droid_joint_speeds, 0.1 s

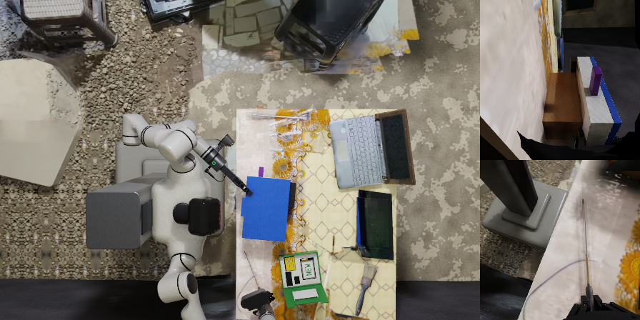R joints 24 57 -105 -87 -88 -93 84, 267 -349 28, -7 16 -98, 92 39 0, 12. L joints 52 -111 122 102 50 55 -134, 218 47 80, 73 -68 0, 0 0 100, 35. Camera 201 215 1998, -1 -3 -100, 100 0 -1

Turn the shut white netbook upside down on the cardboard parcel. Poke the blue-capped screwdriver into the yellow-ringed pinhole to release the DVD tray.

[-0.06, -0.18, 0.19, -0.13, 0.15, -0.01, 0.48, 1.00, 0.00, 0.00, 0.00, 0.00, 0.00, 0.00, 0.00, 0.65]
